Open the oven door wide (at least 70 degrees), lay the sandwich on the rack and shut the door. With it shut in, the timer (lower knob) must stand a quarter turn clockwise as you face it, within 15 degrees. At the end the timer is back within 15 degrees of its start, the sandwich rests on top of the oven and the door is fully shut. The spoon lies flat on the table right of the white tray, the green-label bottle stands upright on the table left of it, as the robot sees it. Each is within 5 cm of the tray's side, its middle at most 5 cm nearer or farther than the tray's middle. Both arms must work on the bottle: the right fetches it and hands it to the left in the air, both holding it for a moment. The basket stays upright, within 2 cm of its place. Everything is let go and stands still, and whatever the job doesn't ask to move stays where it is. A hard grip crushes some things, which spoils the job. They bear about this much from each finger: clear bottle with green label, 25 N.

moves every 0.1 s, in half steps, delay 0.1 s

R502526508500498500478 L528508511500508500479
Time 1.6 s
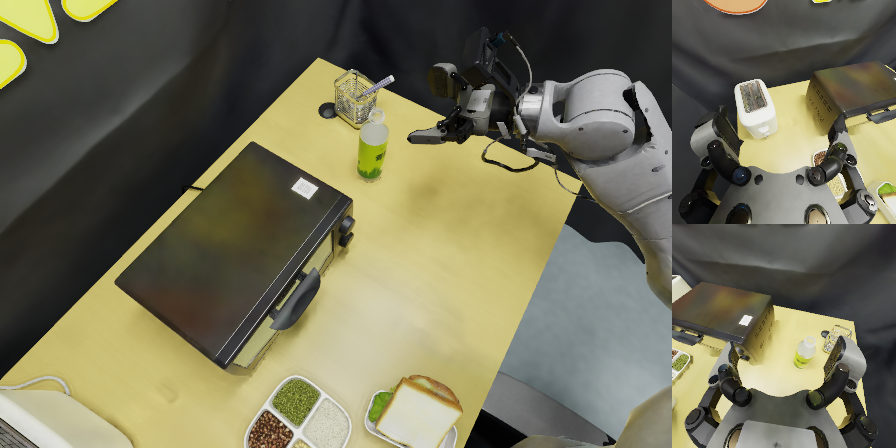C565 R528612354409526531532496595121e637634288 L432608213438524574576498565121e536637158

R503554517498494501479 L556516522500516500479
R506572522497494499488 L566520528500518500487
R505552516 L547514520500512500500
R506552513497496499500 L547514520500512500500
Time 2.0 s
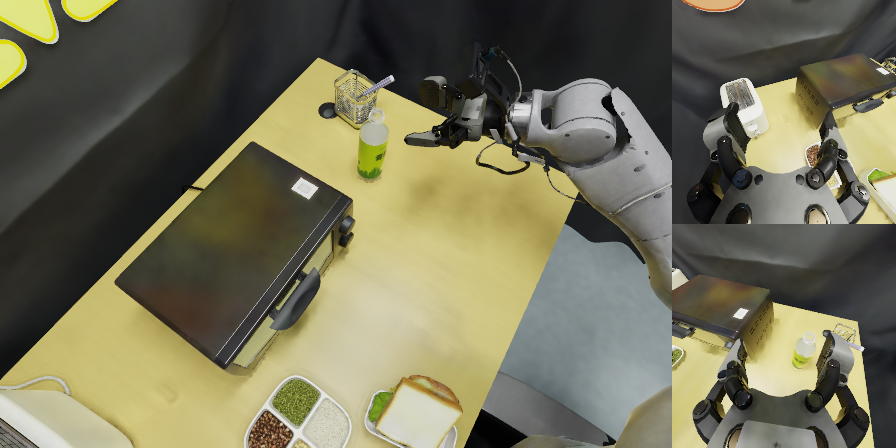C565 R528621357407525528528496596101e638634287 L442611217445524580582499557100e542637156

R505560516499492503500 L559518525500516500500
R506574522496494500500 L569522529502518499500e544492469
R505554516 L549514519502512499500e530492465
R504550514498496501500 L549518519497514499500
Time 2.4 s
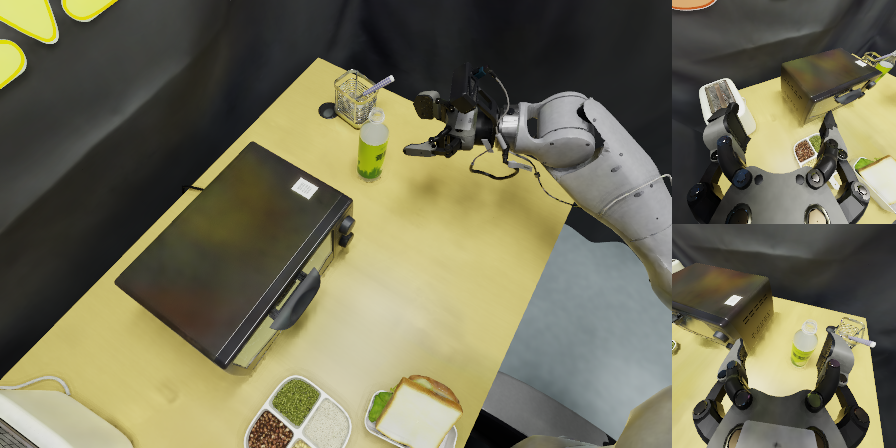C565 R529632360406524524524498597101e638634286 L453614221453523585587498548100e549636153

R503556517501494502500 L560518527498520501500
R506570522497494499500 L567522530500522500500
R502546515 L547516520502514499500e520486460
R503546517498496501500e508486525 L547516520502514499500e515482451
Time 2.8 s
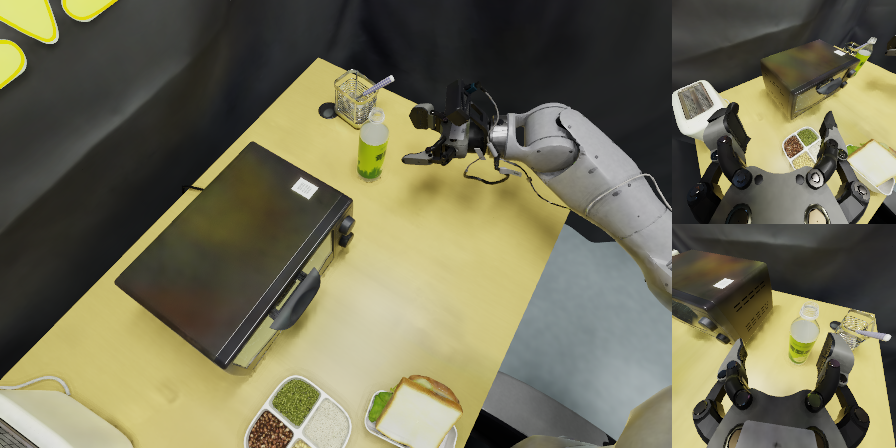C565 R530643363405523520520498598101e637634288 L464618226464523590593499537100e555634148

R501556518501492502500e510482536 L559526525497520499500
R508574521501492497500 L565528531497524499500
R505548516 L546518521500516500500e501484460
R503548517497496499500 L543520521500516500500e492480449
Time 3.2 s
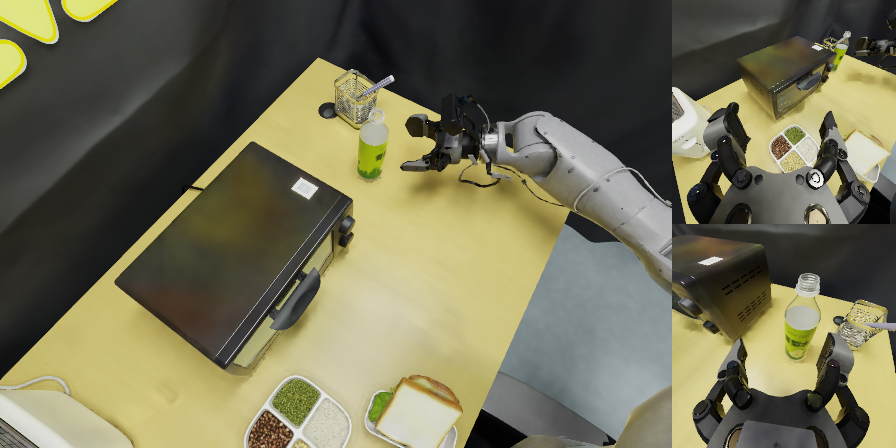C565 R531654366404522516516498599101e637631294 L475621231476523594597499525100e557632141

R502558520498494501500e496478547 L556532527497524499500
R506572525498494501500e492474556 L564534532499528498500
R507550515501494497500 L536520518500516500500e481484465
R505546516499496498500 L531518516500516500500e469482456
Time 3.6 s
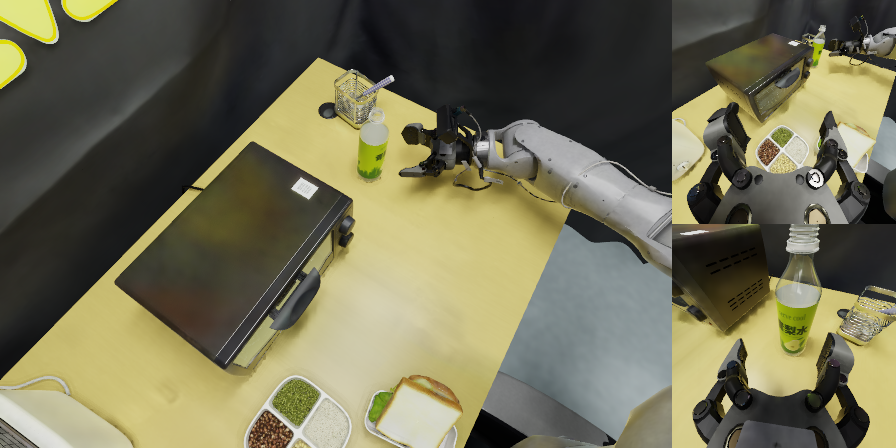C565 R531665370403521512512499599101e635629301 L485626236491523597600500510100e555629135

R502552520500494500500 L544528522497522499500
R505560523499494498500e464480550 L543528525499522498500
R502542520e470478546 L531518521500516500500e463486473
R504524511 L524516516500514500500e455480464
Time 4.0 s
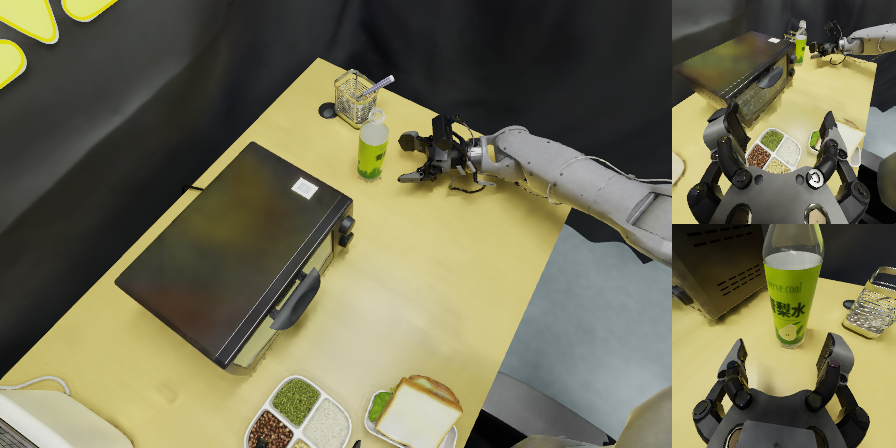C565 R532675373402520508508500600101e630627307 L492630240504523597600499496100e550627130

R502506503 L527520514498516501500
L522516513498514501500
L516510511500510500500e462484479
Re504486514 L512508509500508500500e456476470
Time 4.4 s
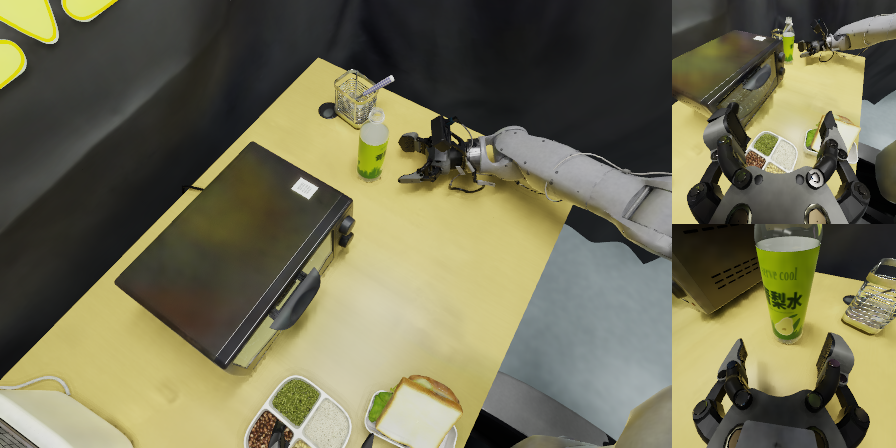C565 R532677374402521507507499600101e628625310 L497633242513524596599500487100e543625126

Re506484517 L516512507498510501500
L512510509500508500500
L512508509500506500500e464482482
L511506507500506500500e457474475
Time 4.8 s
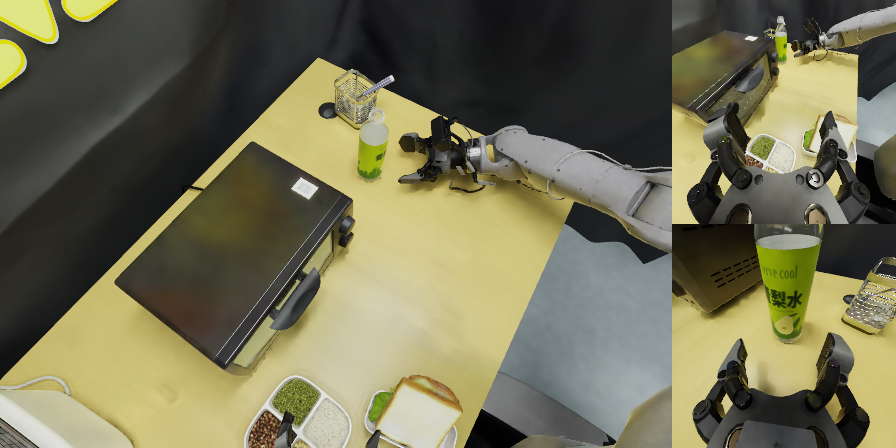C565 R532677374403521507507499600101e629624311 L499635244518523596598500482100e537623123

L510508501498506501500
L503504501
hold
hold
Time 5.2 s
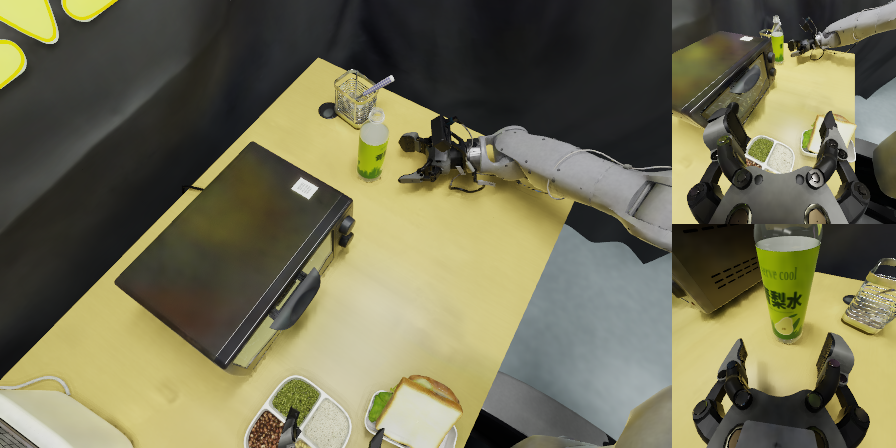C565 R532677374402521507507499600101e629624311 L500636244520524595598500479100e532620120

hold
hold
hold
R471506501498500501485
R447512502498500501485
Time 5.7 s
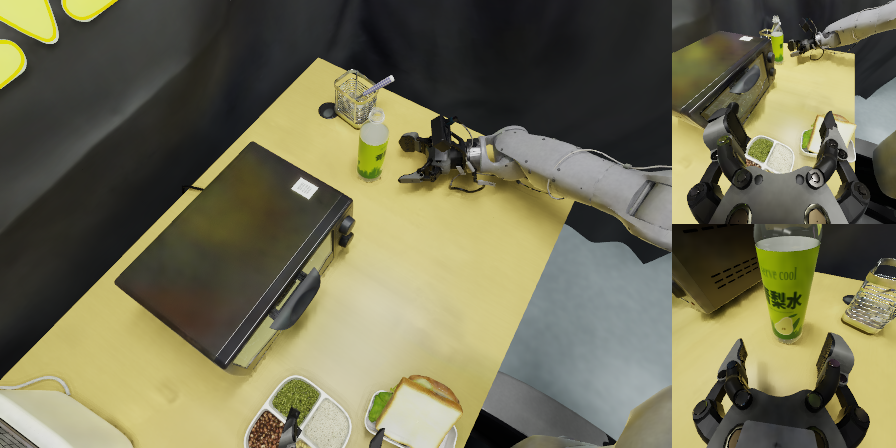C565 R531677374403521508508499600098e628624311 L500636244520524595598500479100e532620120

R441510498499500503491
R465504500
R472504500
R472508500
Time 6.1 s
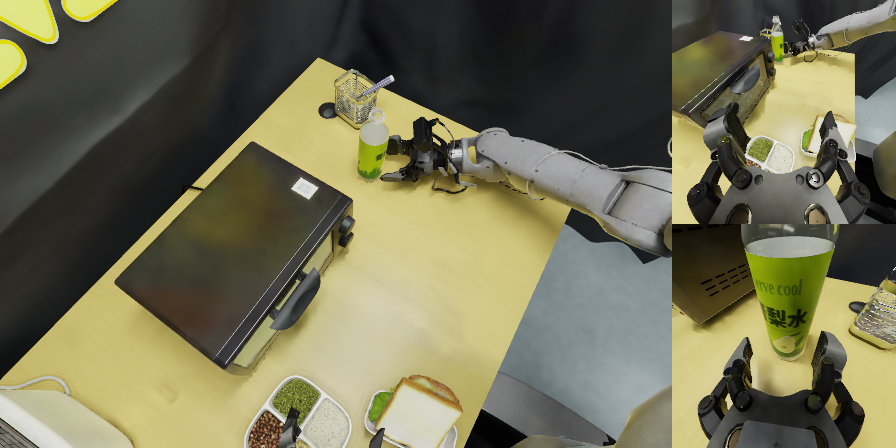C565 R523679374402520507508499600087e620625313 L500636245520524595598500479100e532620120

R470508497e474494511
R476506498e479492512
R483508499
R488504503
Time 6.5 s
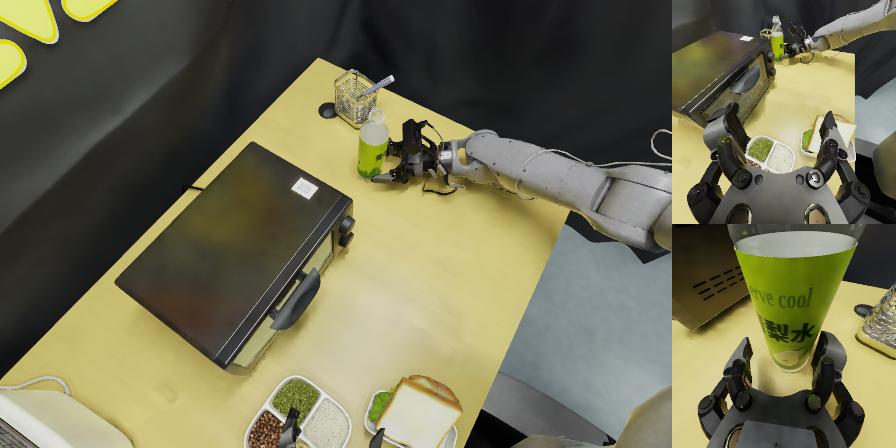C565 R517680374402520507507500600087e615624314 L500636245520524595598500479100e532620120

R486504499
R485506498
R483506499
R490504499
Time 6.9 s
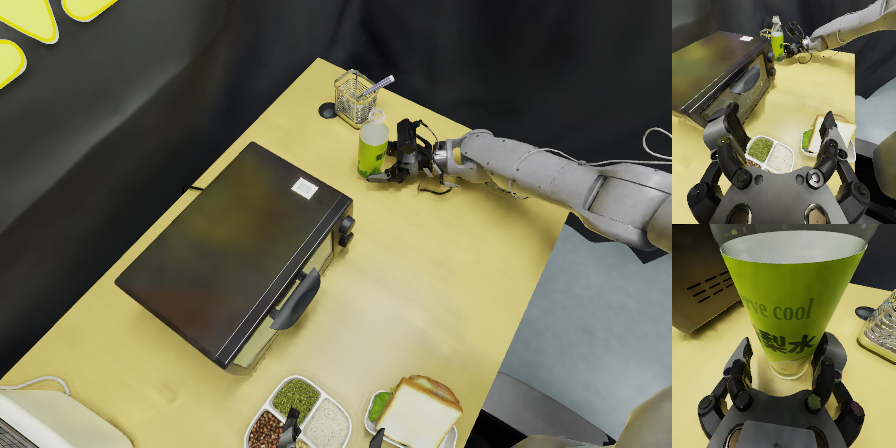C565 R515680374402520507508499600087e612624315 L500636245520524595598500479100e532620120

R496502498
hold
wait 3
R500502500499500498495
R500502500499500498495
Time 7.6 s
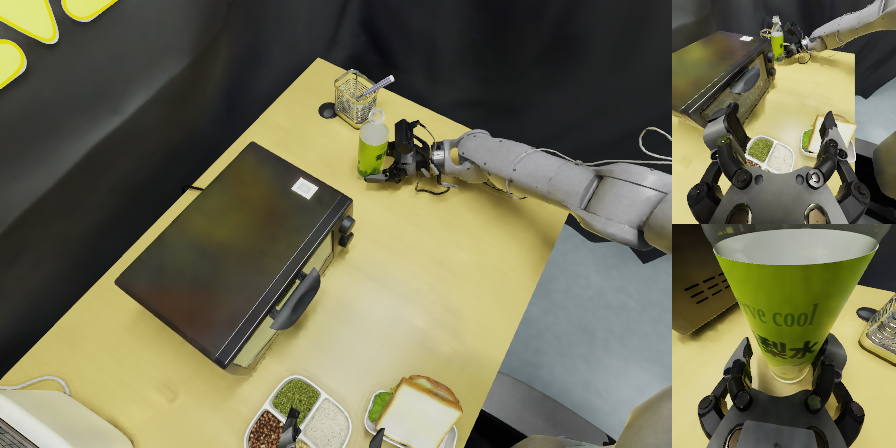C565 R514681374402520507508500600086e611624315 L500636245520524595598500479100e532620120

R500500500500500500490
R500500500500500500490
R500500500500500500490
R500500500500500500490
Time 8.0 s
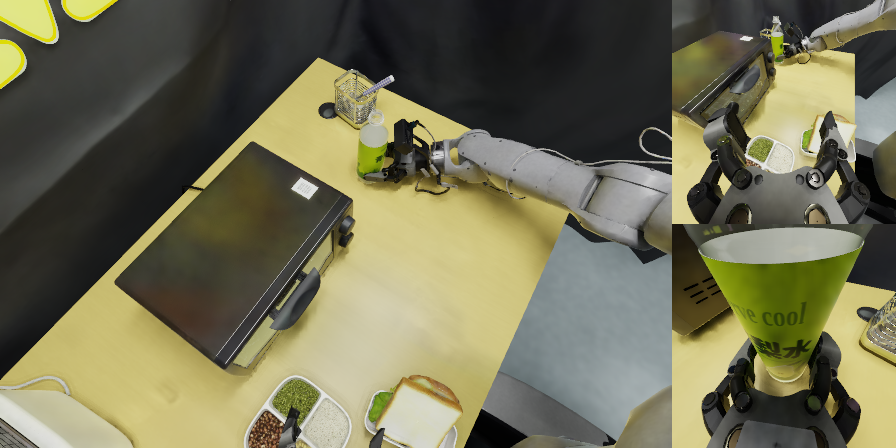C565 R514680374402520508508500600074e611624315 L500636245520524595598500479100e532620120

R500500500500500500490
R500500500500500500490
R500500500500500500495
R500500500500500500495
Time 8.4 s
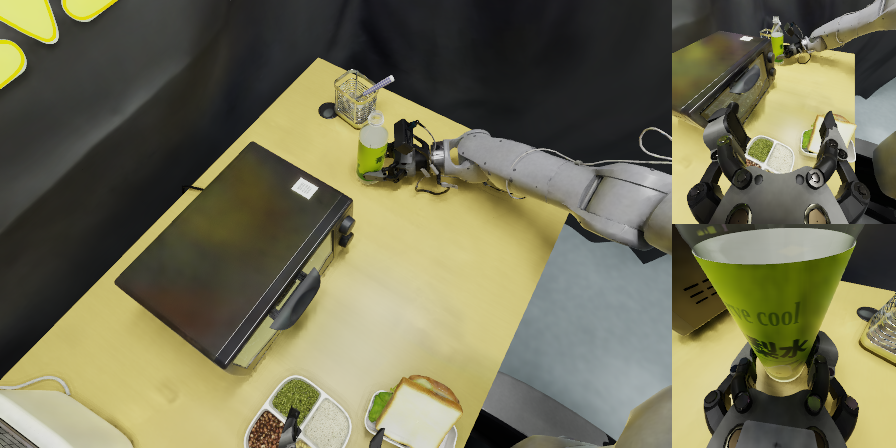C565 R514680374402520508508500600069e612624315 L500636245520524595598500479100e532620120

R503460482500498500495
R507420465500496500505
R515434444503492501500
R519474430503490501500
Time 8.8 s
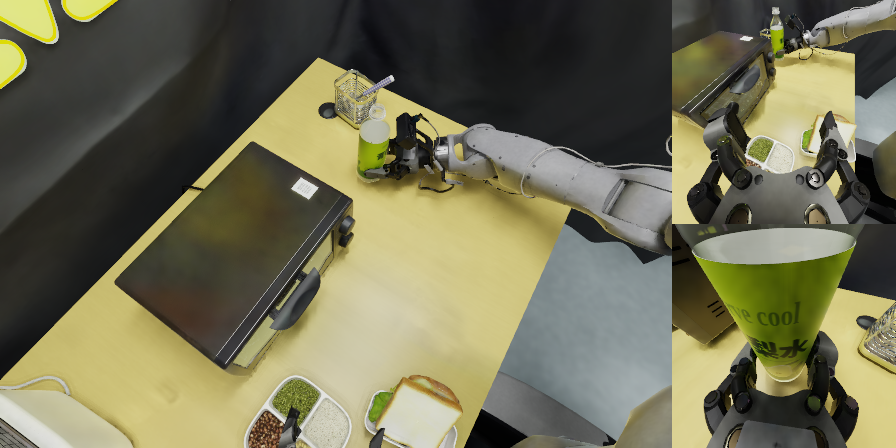C565 R514671370402520506506500600069e622624313 L500636245520524595598500479100e532620120

R519498423499490498500
R513498452
R512496453502494499500
R513492441502494499500
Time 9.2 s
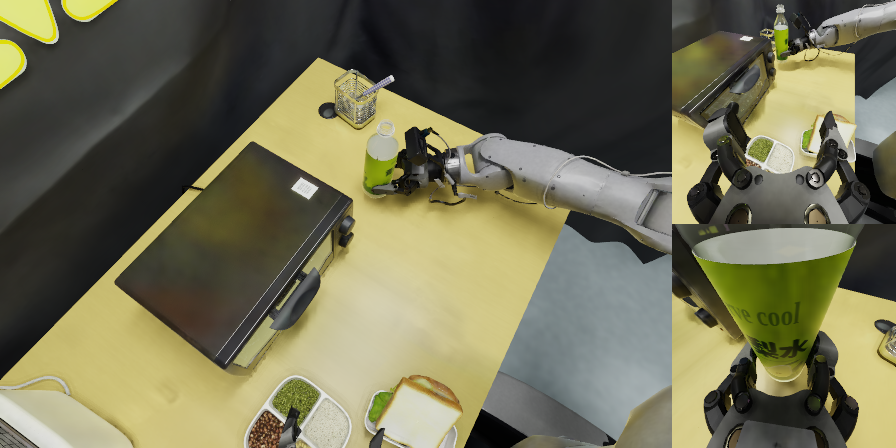C565 R517669357402520501501500600069e633624309 L500636245520524595598500479100e532620120

R515494428500492500500
R512498451500494500500e528488497
R512498453500494500500e528486497
R514494438500492500500
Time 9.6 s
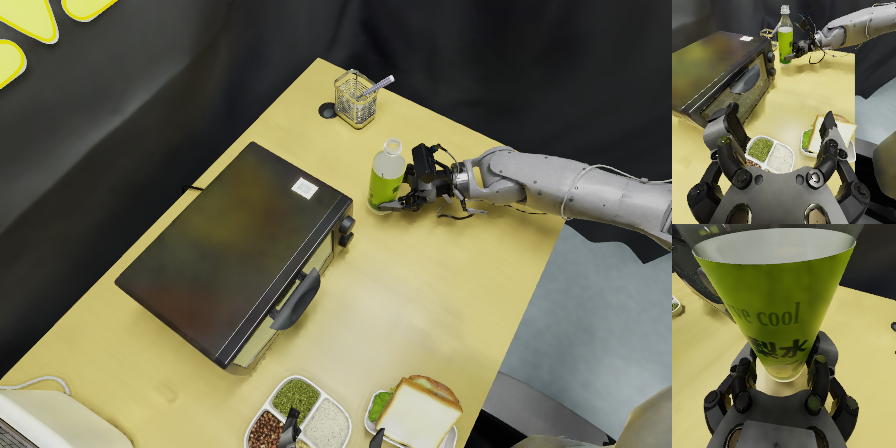C565 R519668346402520497497499600069e640622307 L500636245520524595598500479100e532620120

R514494423500490500500
R510496452500494500500
R509496453500494500500
R510492440500494500500
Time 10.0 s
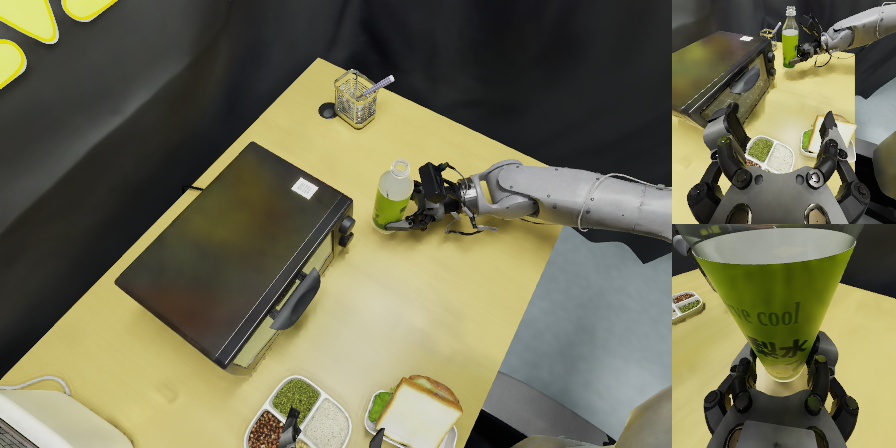C565 R521667334402520492492500600069e646620305 L500636245520524595598500479100e532620120

R511492426500492500500
R508498451499494498500
R505496450499494498500
R502492438500492500500
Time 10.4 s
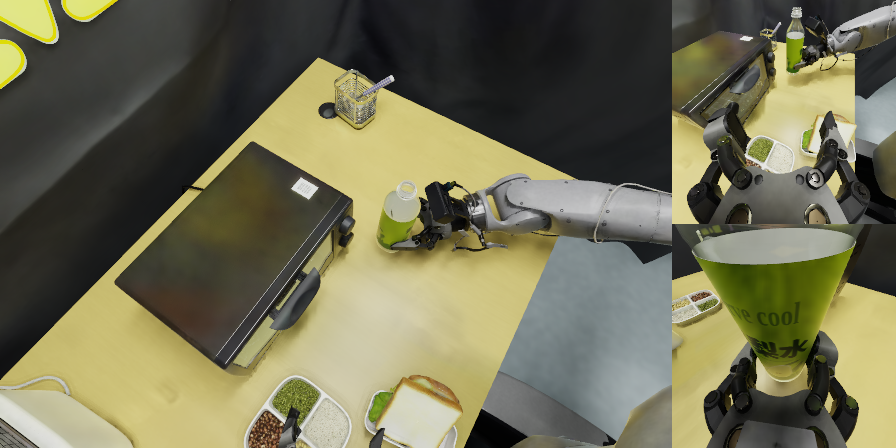C565 R523666322403520488487500599069e650619302 L500636245520524595598500479100e532620120

R501492425500490500500
R502498450500492500500
R497496448500492500500
R489494436500492500500
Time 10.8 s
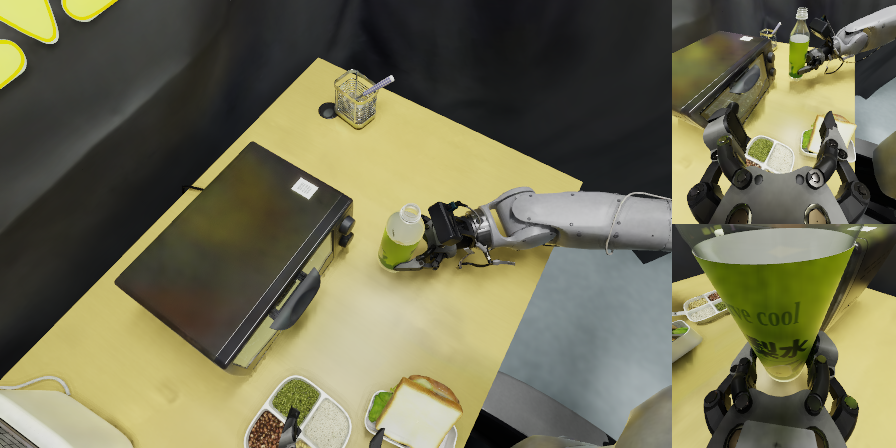C565 R523664311404520482482499598069e652618301 L500636245520524595598500479100e532620120

R487490421498490501500
R492494449498492501500
R489494451498492501500
R480492440499490498500
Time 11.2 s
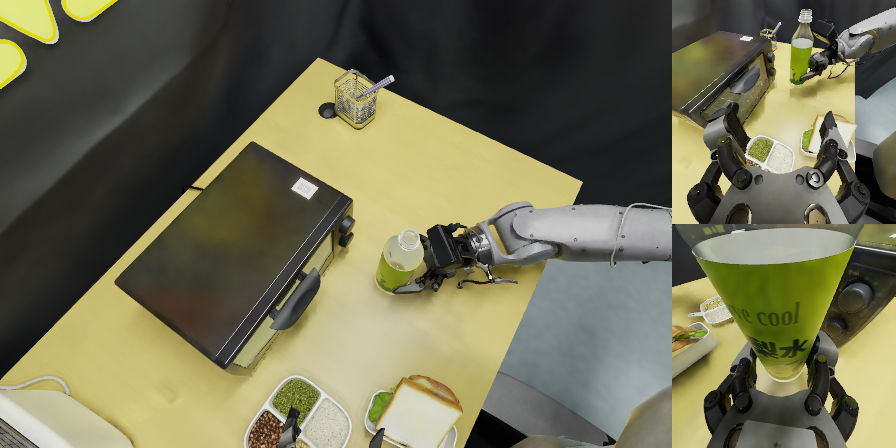C565 R521663299405520477476499597069e652619299 L500636245520524595598500479100e532620120

R474486427498488501500
R481488453499494503500e490518483
R479490454500494500500e487520482
R470488443500490500500
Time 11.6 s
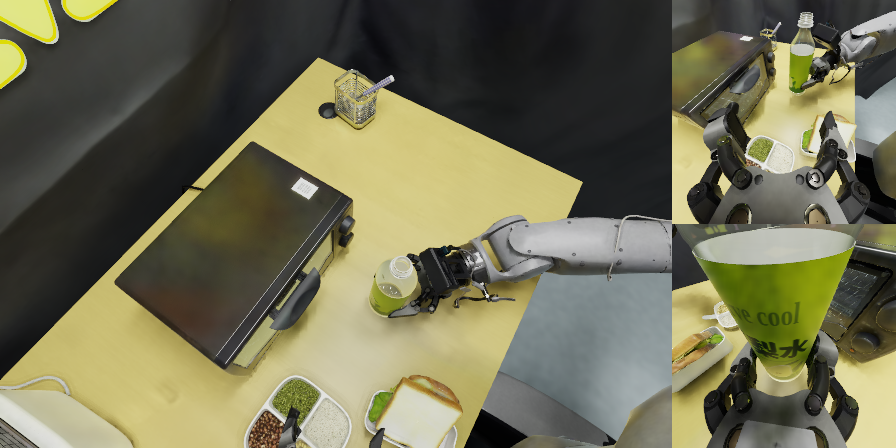C565 R517662288407521471470499596069e650622297 L500636245520524595598500479100e532620120

R464484433499488503500
R475488454499492503500
R473488455498492501500
R465488446500490500500
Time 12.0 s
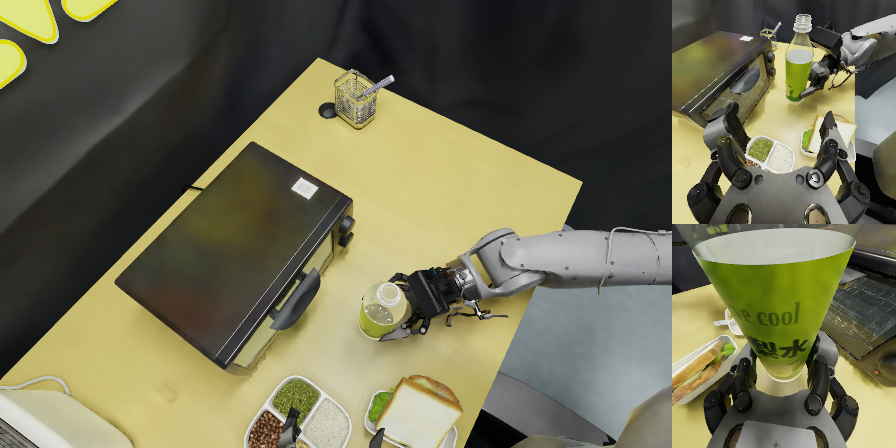C565 R512661277409521465464500593069e646627295 L500636245520524595598500479100e532620120

R460484438499490503500
R471486457499492503500
R477490465498494501500
R479494469500494500500
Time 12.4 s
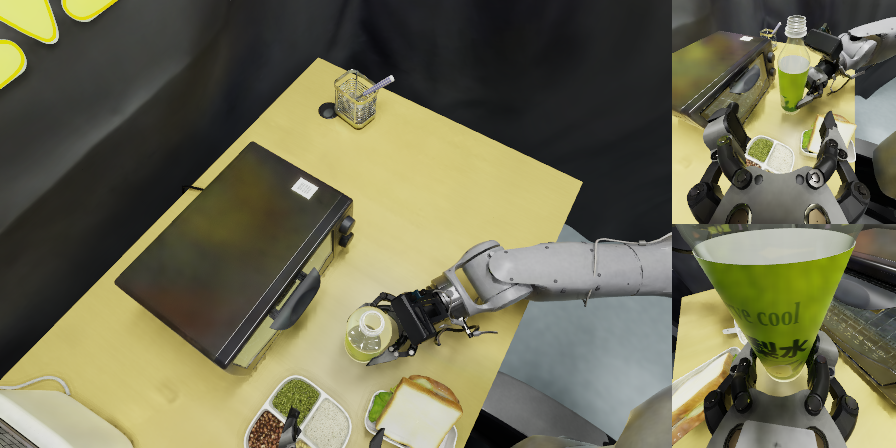C565 R506659267411521460459499591069e640631293 L500636245520524595598500479100e532620120

R479492466498494501500
R482494474
R487496478500496500500
R490498483
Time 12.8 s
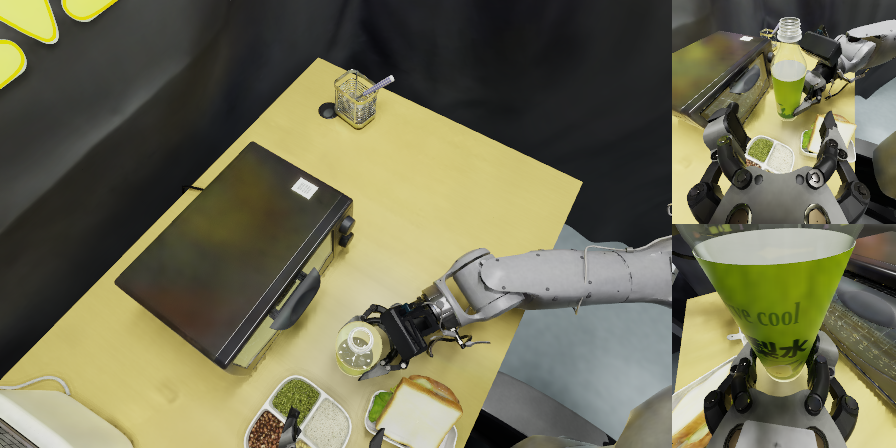C565 R503658262412520457456500590069e636633291 L500636245520524595598500479100e532620120

R490496487501496502500
R492498486
R492498486
R491498485500498500500
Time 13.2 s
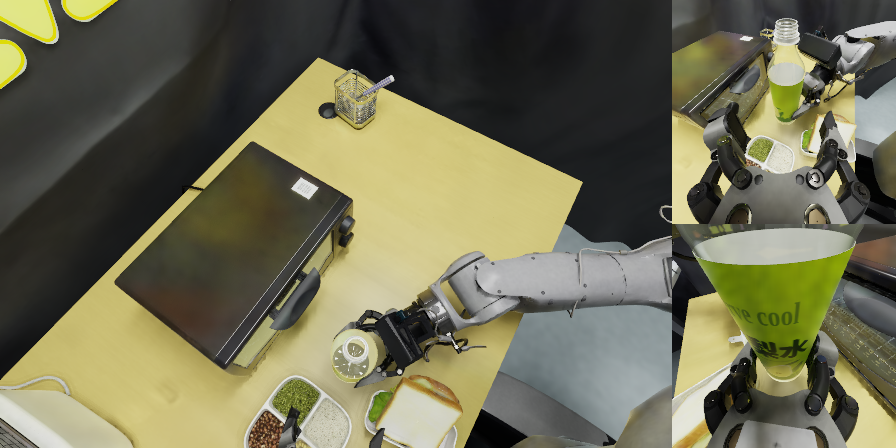C565 R501657259413520455454499589069e634634291 L500636245520524595598500479100e532620120

R494498490
R497498495
hold
hold
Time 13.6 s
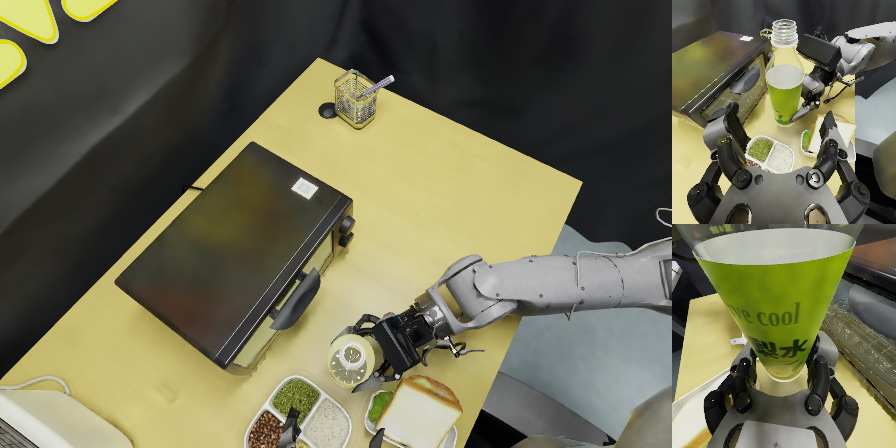C565 R500657258413520455454499589069e633634290 L500636245520524595598500479100e532620120

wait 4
L506508529500500500484
L511514554500500500484
L516512558502502499490e472516531
L509504534e468500510
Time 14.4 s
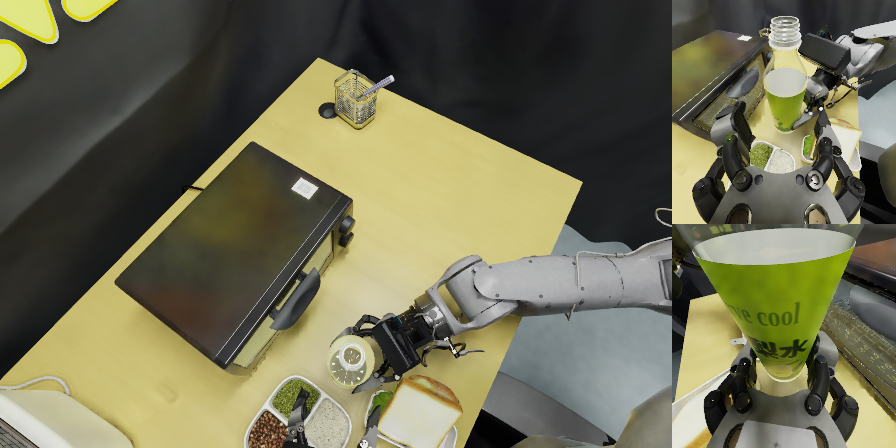C565 R500657258413520455453499588069e633634290 L502638251520524595598500480085e531623124

L508506525
L508508528
L508508528
L505506523e486504511
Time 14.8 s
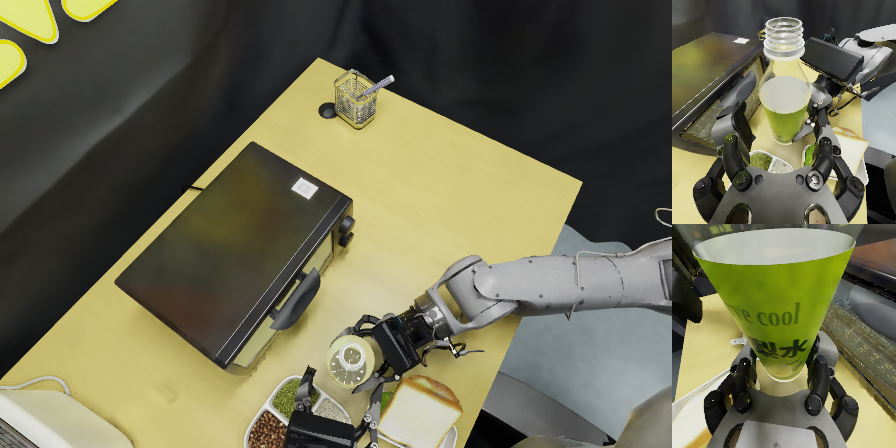C565 R500657258413520455453499588069e633634290 L503639257520524595598500479085e527624128

L504504519e484500508
L507504515
L505502516
L503502517
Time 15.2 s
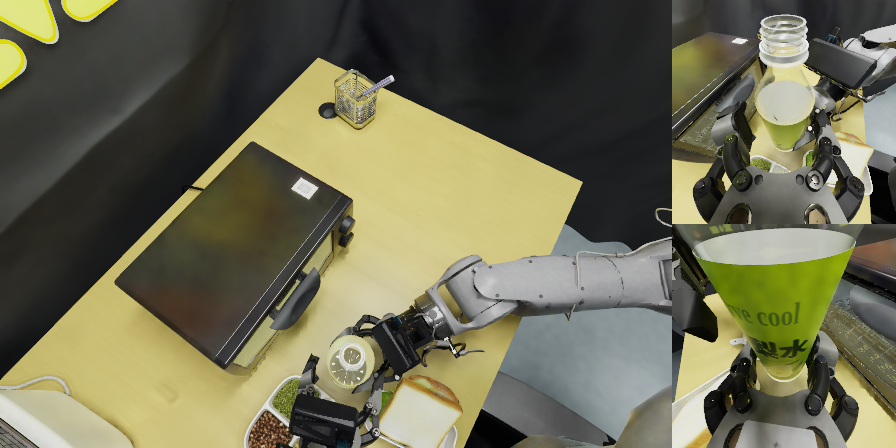C565 R500657258413520455453499588069e633634290 L504640261521524595598500479085e525625130

L504504514
L503504510
L501502506e493498500
Le491496496
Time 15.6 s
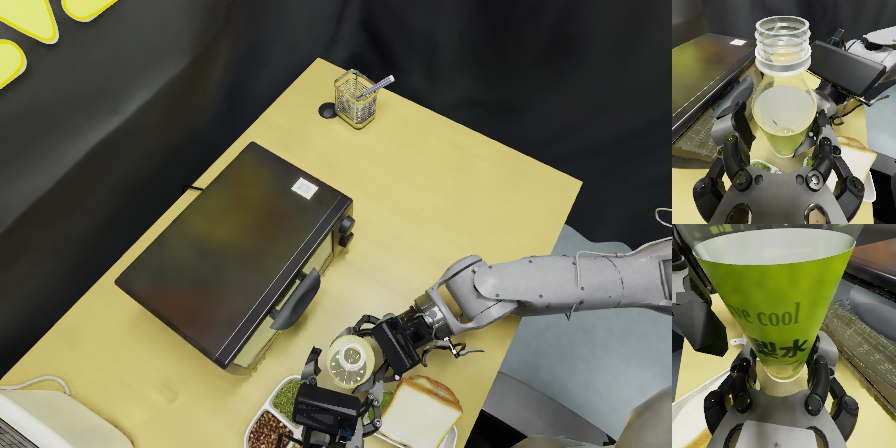C565 R500657258413520455453499588069e633634290 L504641263520523595598500479085e525626132

hold
hold
hold
L500498500500500500495
L500500500500500500495
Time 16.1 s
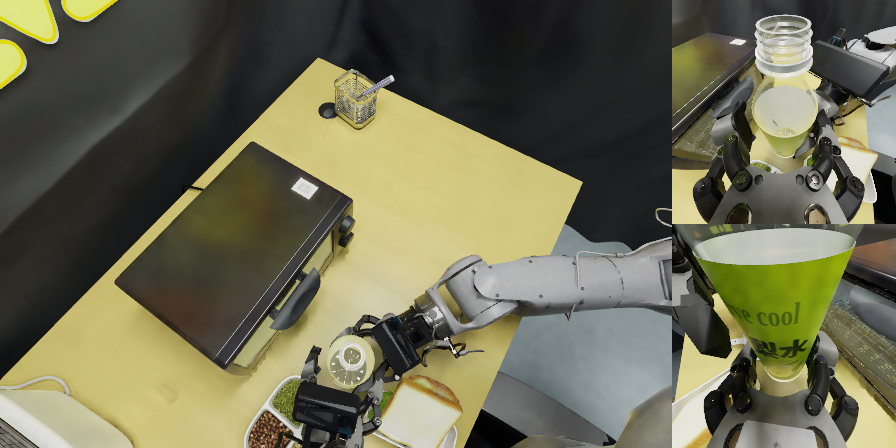C565 R500657258413520455453499588069e633634290 L504641264520524595598500479084e524626132

L502500499500500500492
L502500499500500500492
L500500500500500500492
L500500500500500500492
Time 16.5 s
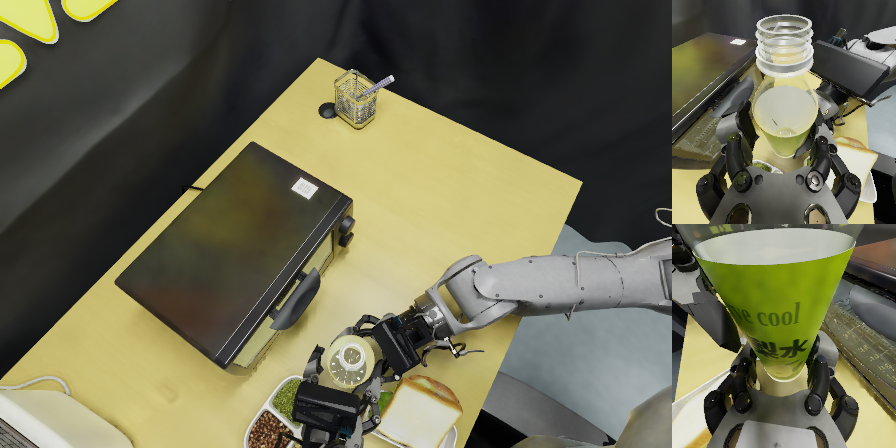C565 R500657258413520455454499589069e633634290 L504641263520524595598500479074e524626132

L500500500500500500492
L500500500500498500492
L497500499500498500492
L497498499500500500495
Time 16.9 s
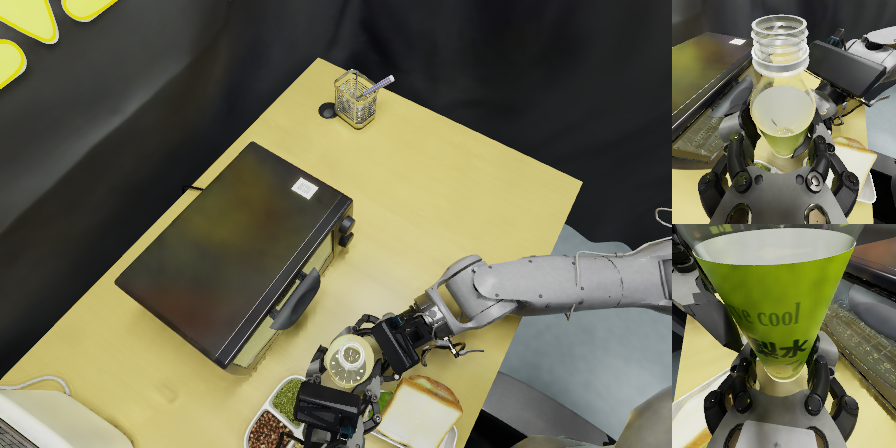C565 R500657258413521455454499589069e633634290 L505641263520524595598500479069e524626132

L497498499500500500495
L498498501500500500506
hold
hold
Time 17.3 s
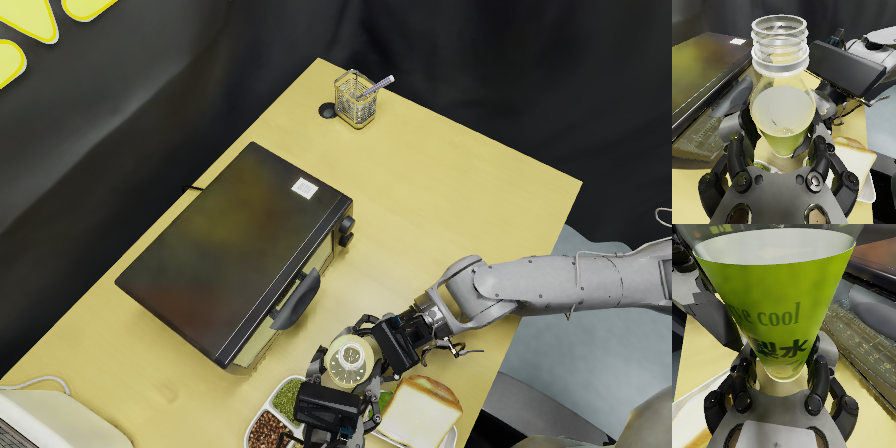C565 R500657258413520455454499589069e633634290 L505641263520524595598500479069e524626132

hold
R500500500500500500540
R500500500500500500540
R499500503500500500540
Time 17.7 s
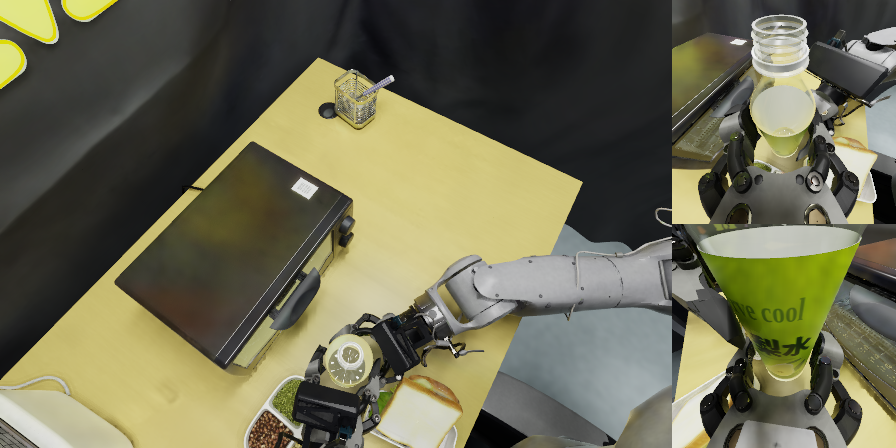C565 R500657258413520454453499588090e633634290 L504641264520524595598500479069e524626132

R499500503500500500520
R498500501500500500508
hold
hold
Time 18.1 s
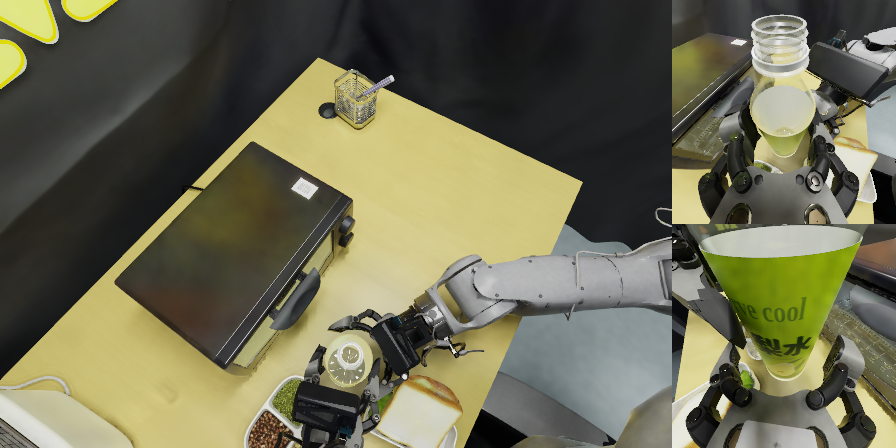C565 R500657258413520454453499588119e634634291 L504641264520524595598500479069e524626132

hold
R525496515
R551490530
R563488539
R543494525
R539498530 L511506472
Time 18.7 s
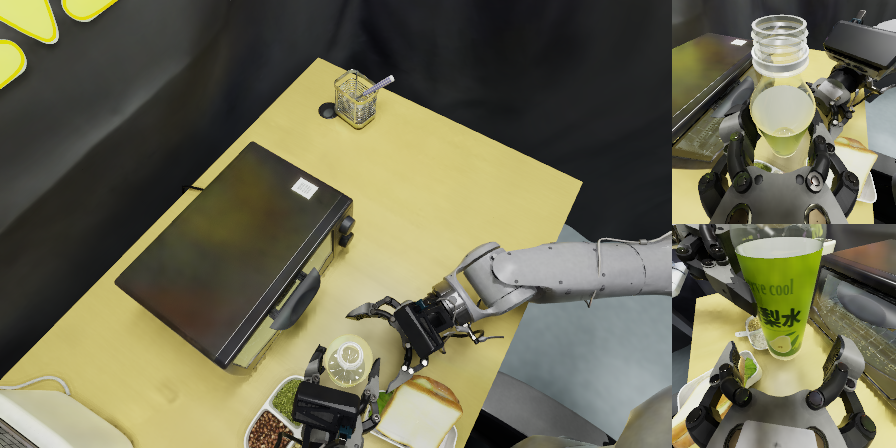C565 R508655263413520454453499588119e641629294 L504641264520524595598500479069e524625131

R546494542 L519510446
R554494554502500496500 L522514435
R537498534 L515508458
R532498537 L516508457
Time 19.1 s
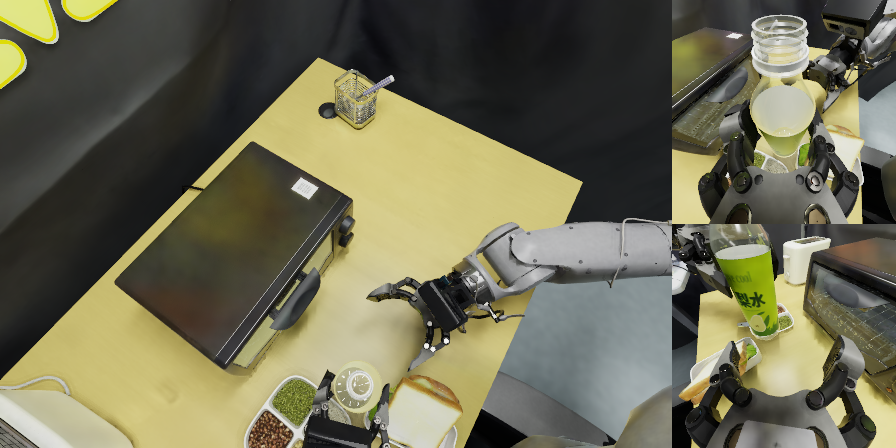C565 R517653271414521454453500588119e649622299 L508643254520524595598500479069e528621123

R537496550 L521506445
R543498563502500496500 L524514436
R530504542 L516510457
R529502541e520474509 L516508457e506460464
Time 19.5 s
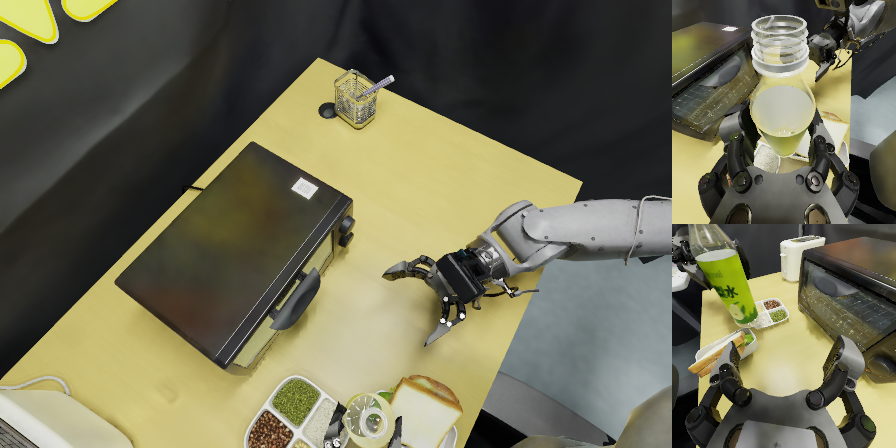C565 R524652280414521454453500588119e654615304 L511645244520524595598500479069e532614114

R537498553502500499500e523466512 L521506445e511448456
R542500566502502496500 L523514434
R529504541 L515510458
R512504516 L516512457
